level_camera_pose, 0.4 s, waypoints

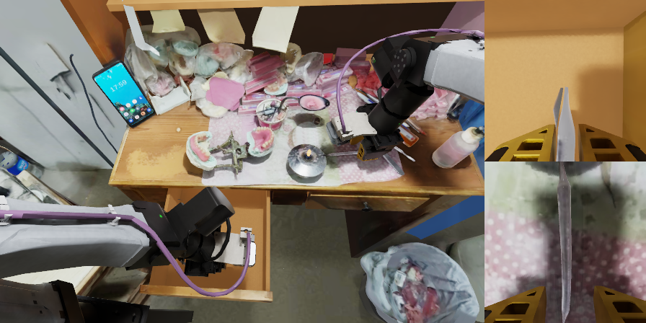R 226 521 317, -21 98 -3, -21 -1 98, 28. L -76 595 107, 34 94 0, -7 3 -100, 11. Camera 707, -5 87 49, 100 6 0
R556630329479598497479499598028 L481649277534594500493503400011

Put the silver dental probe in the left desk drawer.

R556638327479597489478506597028 L480663275526596495492497400000
